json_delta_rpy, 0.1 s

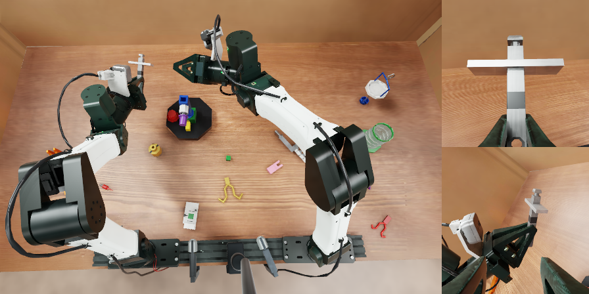R 469 124 247, 33 92 -23, 48 -37 -79, 41. L 491 269 158, 93 -25 -28, -23 -97 11, 13. Camera 61 25 785, 32 0 -95, -2 -100 -1

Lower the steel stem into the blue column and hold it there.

{"right": {"grip": 0.44}, "left": {"position": {"x": -3.2, "y": -7.7, "z": 7.4}, "rotation": {"roll": -0.1, "pitch": -1.7, "yaw": -2.7}, "grip": 0.00}}
